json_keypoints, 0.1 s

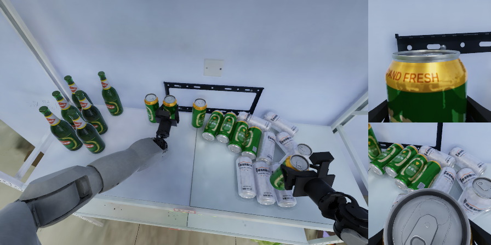R 442 -243 225, 85 18 -50, 21 -98 1, 67. L 750 222 111, 97 -7 25, -7 -100 -3, 67. Base. Head 8 52. Camera 149 68 767, 61 9 -79, 15 -99 0
{"right": {"points": [340.7, -264.4, 285.5, 432.9, -200.5, 225.0, 451.4, -285.0, 225.7]}, "left": {"points": [634.0, 230.8, 81.3, 746.9, 178.7, 110.0, 752.9, 265.3, 112.5]}, "base": [0.0, 0.0, 0.000], "head": [0.140, 0.914]}

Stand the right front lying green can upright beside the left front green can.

{"right": {"points": [340.6, -264.4, 285.5, 437.3, -220.4, 225.2, 447.1, -265.1, 225.6]}, "left": {"points": [633.9, 231.0, 81.3, 748.0, 196.2, 110.5, 751.6, 247.6, 112.1]}, "base": [-0.1, 0.0, 0.000]}
